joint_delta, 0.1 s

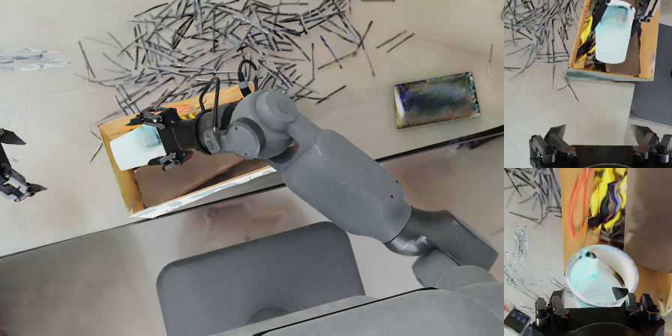R joints -47 76 -7 103 146 16 61, 415 147 148, 24 72 -65, -89 -10 -44, 63. L joints 106 43 -38 -99 -66 10 43, 403 310 210, -3 -28 -96, -96 -25 10, 87. Camera 152 7 1199, 16 -4 -99, -25 -97 0

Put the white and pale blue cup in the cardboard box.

R495496488467503475464459 L500500500500500500500501
